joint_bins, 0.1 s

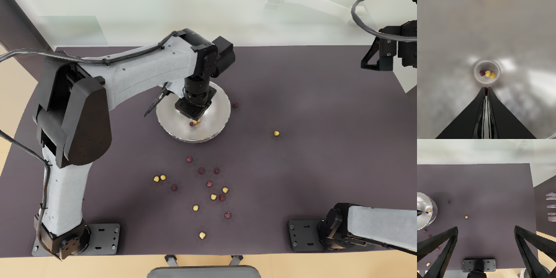R joints -14 78 99 -84 -6 -12, 279 -357 310, 47 0 -88, 0 -100 0, 98. L joints -44 127 108 -70 -5 -99, 324 24 68, 7 6 -100, 83 -56 3, 7. Camera -33 -2 617, 45 -2 -89, -2 -100 1

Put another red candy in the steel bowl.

128 128 128 128 128 128 255 128 129 129 127 127 128 15
